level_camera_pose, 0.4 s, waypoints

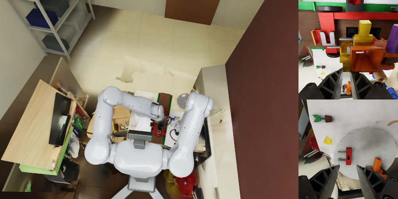R 306 1290 357, 25 97 -4, 30 -4 95, 29. L 146 1235 449, 34 94 -7, 19 0 98, 11. Camera 1355, 2 88 48, 100 -2 0
R577823339525597496530496595029 L537809362534594493519500598011

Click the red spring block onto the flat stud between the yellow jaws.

L537809364534594494519500598000
